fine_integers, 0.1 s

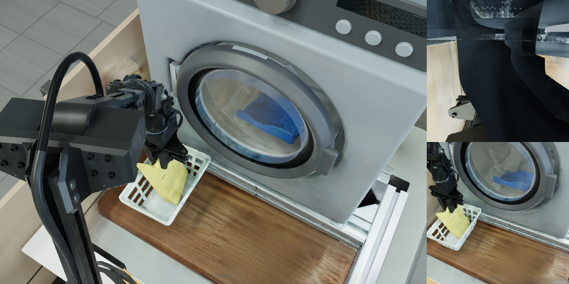R 262 117 117, 2 1 -100, 2 -100 -1, 9. Camera -6 -139 715, 47 28 -84, 51 -86 0
26214,11673,11717,-31341,-360,-244,861

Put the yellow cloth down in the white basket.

26081,11771,10592,-31333,-362,-255,0
